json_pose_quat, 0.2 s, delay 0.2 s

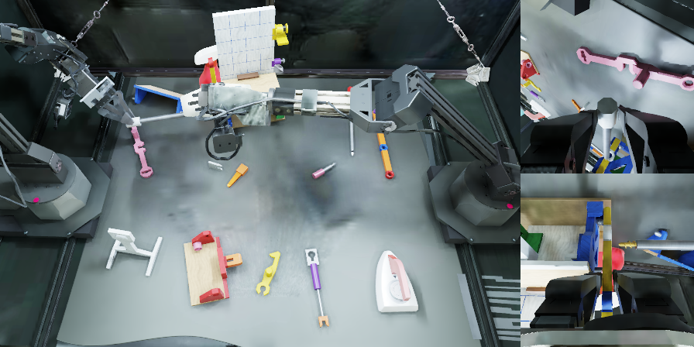R 220 123 128, 68 13 -73, -21 98 -2, 10. L 180 332 90, -34 -59 -73, 83 19 -53, 19. Camera -428 0 810, 54 2 -84, 2 -100 -1
{"right": {"position": [0.220, 0.123, 0.128], "rotation": [0.369, -0.101, 0.923, 0.030], "gripper": 0.010}, "left": {"position": [0.180, 0.332, 0.090], "rotation": [0.029, 0.522, 0.770, -0.365], "gripper": 0.019}}

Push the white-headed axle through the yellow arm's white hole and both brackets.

{"right": {"position": [0.220, 0.118, 0.132], "rotation": [0.370, -0.098, 0.923, 0.034], "gripper": 0.000}, "left": {"position": [0.181, 0.326, 0.090], "rotation": [0.029, 0.524, 0.769, -0.365], "gripper": 0.000}}
